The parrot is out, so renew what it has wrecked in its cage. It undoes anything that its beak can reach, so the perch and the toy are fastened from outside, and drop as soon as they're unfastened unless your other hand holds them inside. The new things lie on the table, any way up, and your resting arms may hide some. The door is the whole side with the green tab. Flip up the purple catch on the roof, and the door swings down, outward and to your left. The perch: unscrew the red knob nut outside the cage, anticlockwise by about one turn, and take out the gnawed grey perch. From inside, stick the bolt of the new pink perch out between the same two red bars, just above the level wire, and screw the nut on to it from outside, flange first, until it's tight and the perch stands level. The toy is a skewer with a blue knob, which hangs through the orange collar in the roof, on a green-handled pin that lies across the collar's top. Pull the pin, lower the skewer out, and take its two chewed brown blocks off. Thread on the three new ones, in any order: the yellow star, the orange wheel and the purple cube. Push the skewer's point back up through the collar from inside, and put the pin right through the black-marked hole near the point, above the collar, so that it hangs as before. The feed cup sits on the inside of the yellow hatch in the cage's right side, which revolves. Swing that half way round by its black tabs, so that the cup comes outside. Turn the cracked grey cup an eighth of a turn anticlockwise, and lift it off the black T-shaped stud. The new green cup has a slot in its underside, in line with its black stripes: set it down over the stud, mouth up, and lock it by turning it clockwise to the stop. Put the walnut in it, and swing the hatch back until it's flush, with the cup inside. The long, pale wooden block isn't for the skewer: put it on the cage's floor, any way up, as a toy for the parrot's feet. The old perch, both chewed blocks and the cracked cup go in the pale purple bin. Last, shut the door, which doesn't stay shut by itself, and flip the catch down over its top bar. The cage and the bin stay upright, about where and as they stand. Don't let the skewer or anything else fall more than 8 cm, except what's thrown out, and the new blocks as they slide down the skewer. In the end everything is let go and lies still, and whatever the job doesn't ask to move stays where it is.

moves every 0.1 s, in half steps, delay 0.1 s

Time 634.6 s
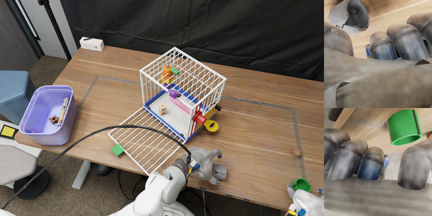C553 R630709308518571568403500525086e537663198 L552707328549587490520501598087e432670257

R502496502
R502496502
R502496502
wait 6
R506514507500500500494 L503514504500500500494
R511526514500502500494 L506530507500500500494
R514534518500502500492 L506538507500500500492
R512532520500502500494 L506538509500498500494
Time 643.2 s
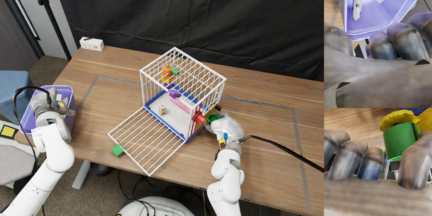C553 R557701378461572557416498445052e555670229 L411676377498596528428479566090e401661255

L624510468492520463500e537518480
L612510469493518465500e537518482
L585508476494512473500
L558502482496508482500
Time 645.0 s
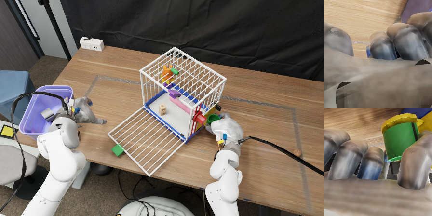C553 R558703378462572558415498447052e554670230 L437678370527594521435502576092e407664252

R497506496
R499508496
R500504498
hold
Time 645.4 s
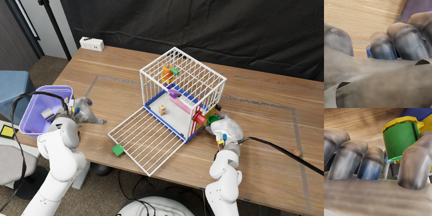C553 R558704378462572558415498447052e554670230 L437678370527594521435502576092e407664252

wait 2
R500502500
R500504500
R498504500500512500490
R500502500500526500490
R496502499500540500490
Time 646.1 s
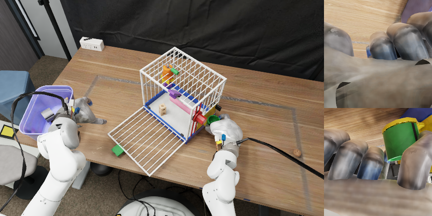C553 R558704378467572561411498454052e548670232 L437678370527594521435502576092e407664252

R496502499500548500490
R494502501500542502490
R496502503498532502490
R496502503498516500517
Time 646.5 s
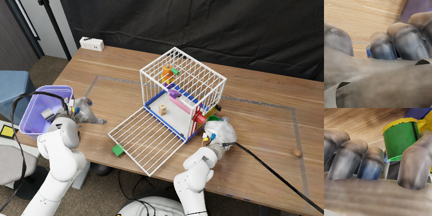C553 R557704378486572568402498482052e533669238 L437678370527594521435502576092e407664252

R496502503500506500517
R500502500500502500512
Re509502502
Re511502502
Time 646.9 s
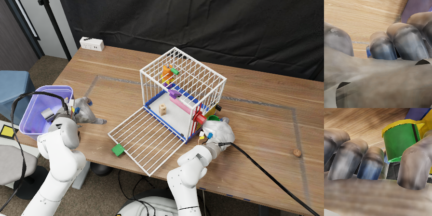C553 R557706377487573568401497485064e530668241 L437678370527594521435502576092e407664252

R503494504
R500496502
hold
hold
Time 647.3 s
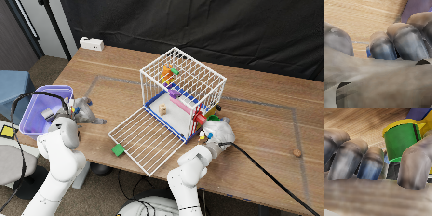C553 R557705378488572568401498485064e531668241 L437678370527594521435502576092e407664252

hold
hold
R500500500500490500500
R500500500500480500500
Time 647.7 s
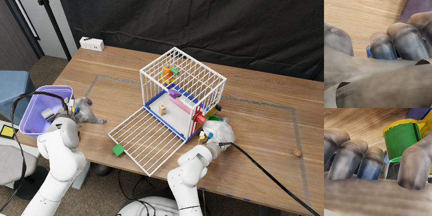C553 R557705378486572568402498482064e534669239 L437678370527594521435502576092e407664252

R504502497500466498500
R505502497500454500500
R511502496500452498500
R515498495500452498500
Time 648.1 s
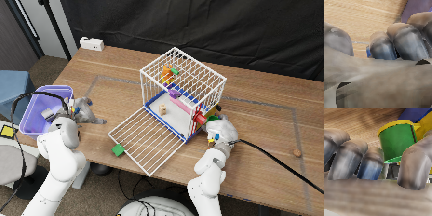C553 R556705379466572560412497453064e549670233 L437678370527594521435502576092e407664252

R513500495500464498500
R518500496501476496500
R504504497500488500500
R507508496
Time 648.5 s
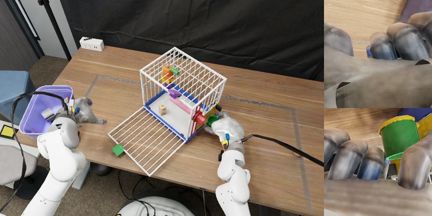C553 R558704378455572553422499437064e562669230 L437678370527594521435502576092e407664252

R501506496498500500466
R499506496498500500466
R499506496498500500482
R499506496498500500482
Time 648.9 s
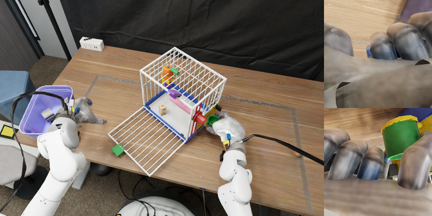C553 R558704378455572553422498437052e561669230 L437678370527594521435502576092e407664252

R499506496498500500482
R500504498
R500504498
R500504498
R502504498
R502504498
R500504498
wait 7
R500502500500514500490
R500502500500528500490
R496504499500544500490
R493504497500554500490
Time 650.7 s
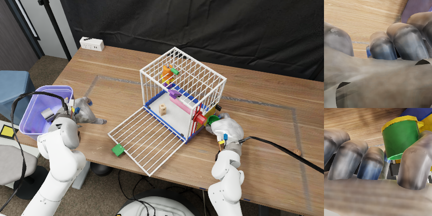C553 R558704378466572561412499452052e552670232 L437678370527594521435502576092e407664252

R494504499498548502490
R494504501498536502490
R498504502500528500490
R498504502500526500490
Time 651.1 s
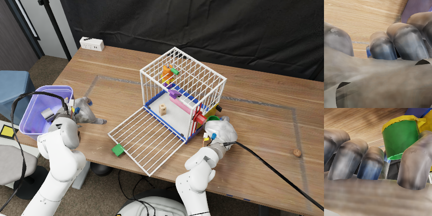C553 R557704378485572568402499479052e535669238 L437678370527594521435502576092e407664252

R498504502498514500490
R498504502
hold
hold
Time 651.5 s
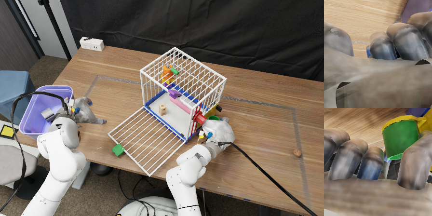C553 R557704378489572568401499486052e530668242 L437678370527594521435502576092e407664252

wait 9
R500502502500504502490
R500502502500510502490
R498502502500512500490
R498502502500510500490e497496523
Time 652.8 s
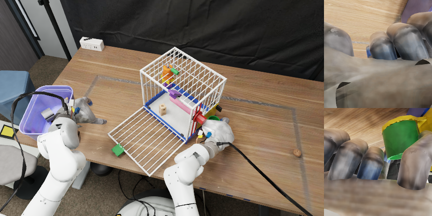C553 R557704378493572569400499491052e528667243 L437678370527594521435502576092e407664252

Re509500514
hold
hold
hold
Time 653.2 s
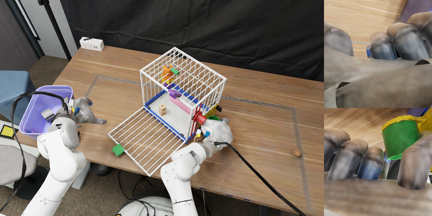C553 R557704378494572569400498493052e528667245 L437678370527594521435502576092e407664252

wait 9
R500502502500500500520
R500502502500500500520
R500502502500500500514
R504484507
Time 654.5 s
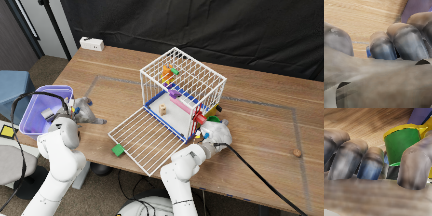C553 R556707377494573568400497493067e528667245 L437678370527594521435502576092e407664252

R504484507
R503488505
R501492504
R500496502
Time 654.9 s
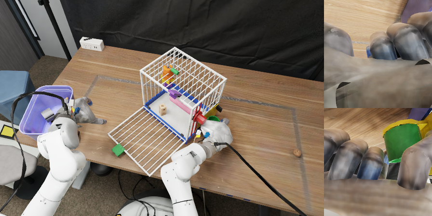C553 R557705378494573569400498493068e528667245 L437678370527594521435502576092e407664252

hold
R500498502500488500500
R500498502500478500500
R503498495500470500500
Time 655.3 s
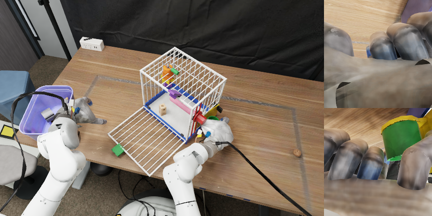C553 R558704378489572568401498486068e534668242 L437678370527594521435502576092e407664252

R500500492500466500500
R514482477500460500500
R523466463498454500500
R541460461500466498500
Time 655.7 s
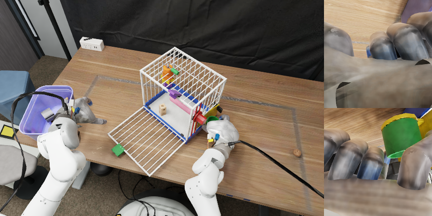C553 R558701375468572562410497457068e550670232 L437678370527594521435502576092e407664252

R548466465500478498500
R568482463495496497500
R595492458493510495500
R613504454491518496500
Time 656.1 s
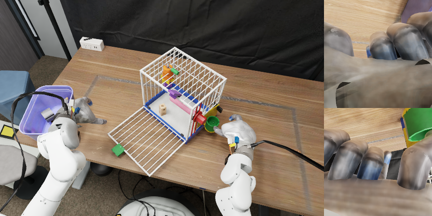C553 R571696369466574558412498452068e564668223 L437678370527594521435502576092e407664252

R627512451491522496500
R635518451489524496500
R637520451489526496500
R639522451489526496500
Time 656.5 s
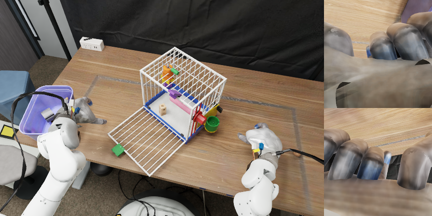C553 R597697360478578558406498466068e569666219 L437678370527594521435502576092e407664252

R638528449487524497500
R639530451487524495500
R639530453487526495500
R628532459489524496500
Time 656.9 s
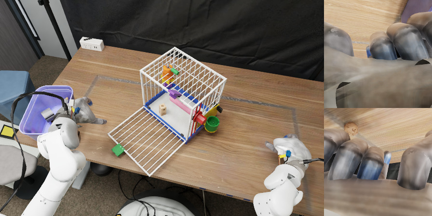C553 R624702351490584554402500483068e573664220 L437678370527594521435502576092e407664252

R619534465489522498500
R587532476492516500500
R560528485496510499500
R527520492
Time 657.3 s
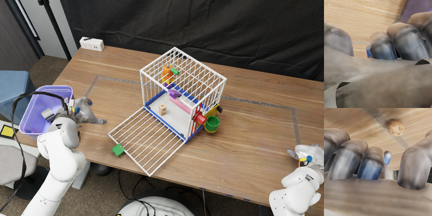C553 R641708346497586551400500493068e576663223 L437678370527594521435502576092e407664252

R511512494
R502504498
hold
R500504498
R500504498
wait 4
R503516505498500500489
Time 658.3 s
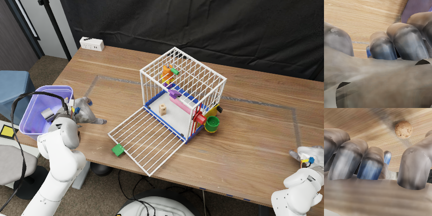C553 R643709346498586550400500494068e576663224 L437678370527594521435502576092e407664252

R506530511498500500489
R505534515500500500490
R503534516500500500495
R501530514
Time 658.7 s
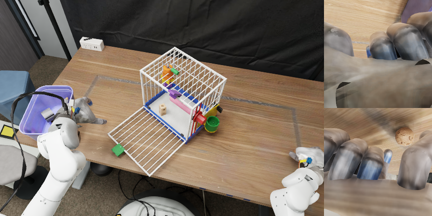C553 R644715348498587550400500495053e575664227 L437678370527594521435502576092e407664252

R500526512
R500514508500500500460
R499504504500500500460
R498498502502500500485
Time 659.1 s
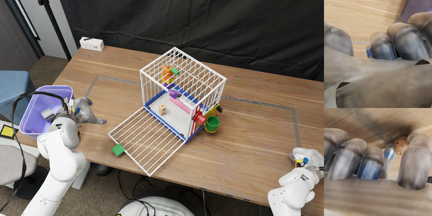C553 R644719349497587549400500495025e575664229 L437678370527594521435502576092e407664252

R500498500502500500486
R500500500500500500486
R502500500500500500486
hold
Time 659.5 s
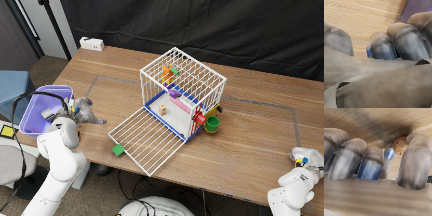C553 R644719350497587550400500495025e575664229 L437678370527594521435502576092e407664252

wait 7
R500480500
R500460500
R479444508504496499490
R456444515508492500490
R418452527515484503490
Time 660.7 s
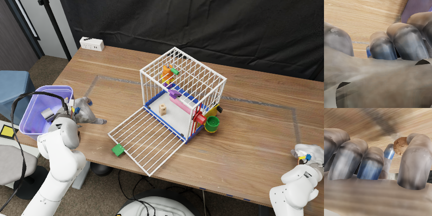C553 R641709351496585552400500492025e575664227 L437678370527594521435502576092e407664252

R393456535518478507490
R375462538520476508490
R373464539520478506490
R369470539520476508490
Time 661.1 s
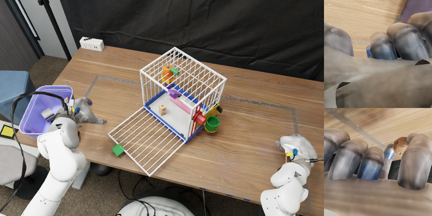C553 R618701359484577562403498477025e570666222 L437678370527594521435502576092e407664252

R367472540520476508490
R371474537520478508490
R367476538520476508490
R369478538518476508490
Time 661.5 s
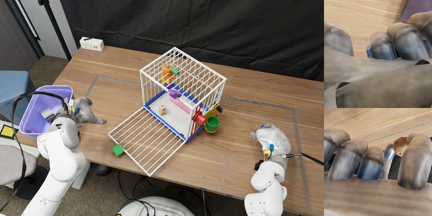C553 R593695367469566568408497461025e564667220 L437678370527594521435502576092e407664252

R369480538518476508490
R383486535516480507490
R396492532516482507490
R414500526513484505490
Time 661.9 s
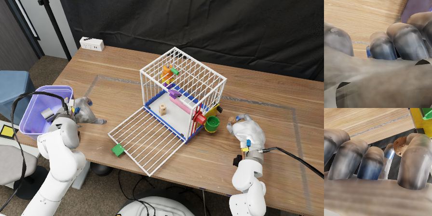C553 R569691374456556570415499448025e560668221 L437678370527594521435502576092e407664252

R425508522509486504490
R444512518507490503490
R458514515505494503490
R479512508
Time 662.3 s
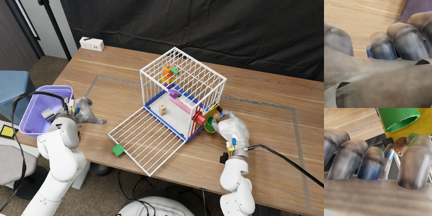C553 R558694377450551570419500442025e559669223 L437678370527594521435502576092e407664252

R491504504
R496498503
R498496500
hold
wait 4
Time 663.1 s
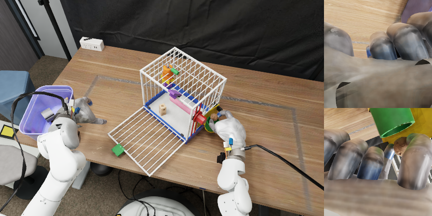C553 R557694378449550570419500441025e558669224 L437678370527594521435502576092e407664252

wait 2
R500508500
R498514500
R498520500
R498518500
R498510500
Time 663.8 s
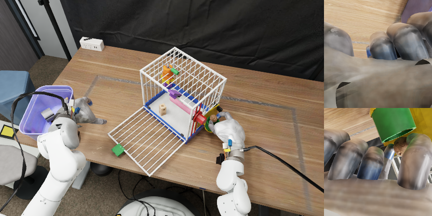C553 R557697378449550570419500441025e558669224 L437678370527594521435502576092e407664252

hold
R498500502500500500522
R500500502500500500522
R500500502500500500515
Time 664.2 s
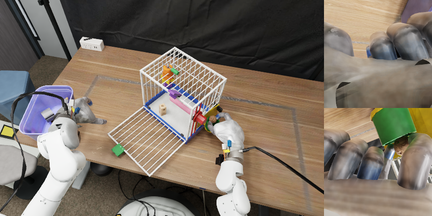C553 R556697378449550570419499441040e558669224 L437678370527594521435502576092e407664252

hold
hold
hold
hold
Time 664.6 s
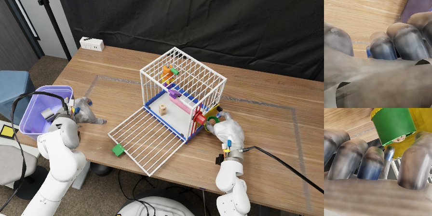C553 R556697378449551570419499441043e558669223 L437678370527594521435502576092e407664252

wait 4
R513488483
R524476468
R528486470495502503512
R522502479489504506512
R508522498482506512528
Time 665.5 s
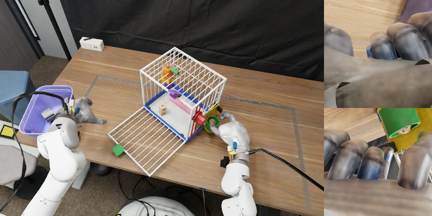C553 R561695373449552568418495442053e558669221 L437678370527594521435502576092e407664252

R497536513479506517524
R493520514488504511511
R497502507
hold
